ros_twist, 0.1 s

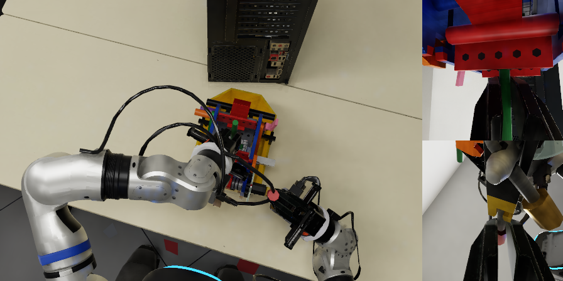R 252 -82 235, 12 79 60, -91 33 -26, 7. L 335 11 232, 76 -16 -63, 20 98 0, 9. Camera 81 -28 942, 31 10 -95, 30 -96 0

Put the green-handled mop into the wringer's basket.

right_twist: {linear: {x: 0.000, y: 0.000, z: 0.000}, angular: {x: 0.00, y: 0.00, z: 0.00}}
right_gripper: {position: 0.000}
left_twist: {linear: {x: -0.003, y: -0.004, z: 0.005}, angular: {x: 0.00, y: 0.00, z: 0.00}}
left_gripper: {position: 0.000}
